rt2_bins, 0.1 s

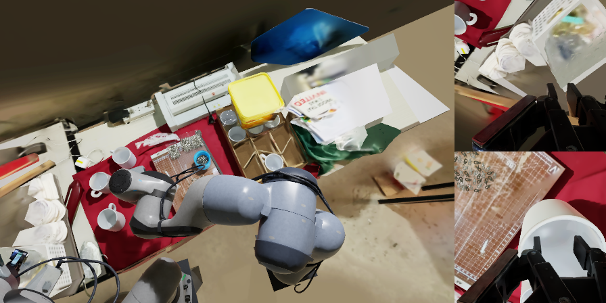R 314 189 170, 0 -5 -100, -74 67 -3, 43. L 184 526 458, 33 38 -86, -77 64 -1, 20. Camera 61 -20 1200, 33 -11 -94, -31 -95 0

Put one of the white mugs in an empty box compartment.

0 131 107 128 128 128 119 18 128 128 128 128 128 128 197
